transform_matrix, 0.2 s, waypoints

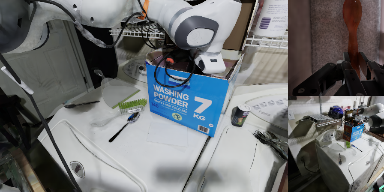R 684 -287 105, 6 26 -96, 100 5 8, 19. Camera 200 -482 451, 61 55 -57, 63 -77 -7
matrix: -0.066 0.996 0.063 0.684 0.964 0.047 0.260 -0.287 0.256 0.078 -0.963 0.105; gripper: 0.019

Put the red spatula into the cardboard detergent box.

matrix: -0.079 0.994 0.074 0.684 0.966 0.058 0.252 -0.285 0.246 0.091 -0.965 0.102; gripper: 0.031
